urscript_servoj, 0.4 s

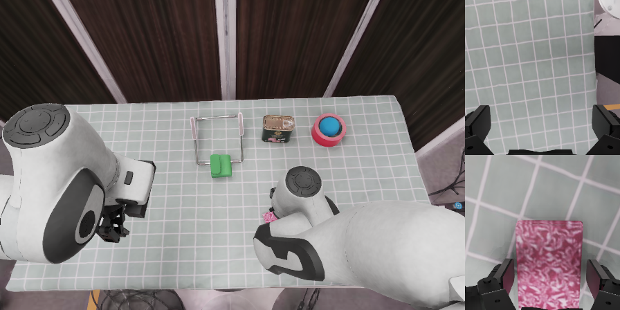R joints 12 13 7 -152 -7 165 45, 389 -105 19, 0 0 -100, -90 -43 0, 62. L joints -1 -39 -1 -154 -1 111 45, 319 241 289, -6 0 -100, -100 2 6, 85. Camera 192 9 907, 40 4 -92, 8 -100 -1
servoj([0.2117, 0.2316, 0.1263, -2.6597, -0.1179, 2.8883, 0.7883]) # right
rq_move(69) # right
servoj([-0.0107, -0.6881, -0.0154, -2.6897, -0.0111, 1.9424, 0.7847]) # left
rq_move(0) # left

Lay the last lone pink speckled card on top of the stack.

servoj([0.1880, 0.1466, 0.1574, -2.6696, -0.0736, 2.8134, 0.7516]) # right
rq_move(0) # right
